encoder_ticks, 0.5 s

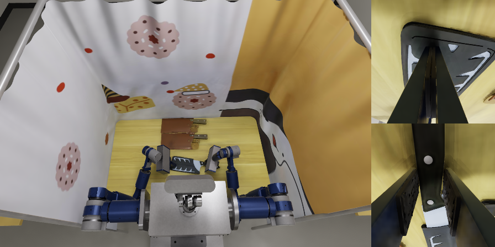R joints -90 102 75 -119 -4 112 118, 327 -133 20, 14 19 -97, -96 28 -8, 22. L joints -87 -114 126 -114 1 110 -125, 321 78 23, 2 -43 -90, 100 0 2, 0. Camera -112 21 1369, 48 -2 -88, -3 -100 1
1029,3211,2902,692,2005,3326,3391,22,1054,751,3485,749,2058,3305,630,0

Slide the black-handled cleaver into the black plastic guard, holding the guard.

1029,3214,2902,693,2006,3323,3395,40,1054,751,3485,751,2060,3308,628,0
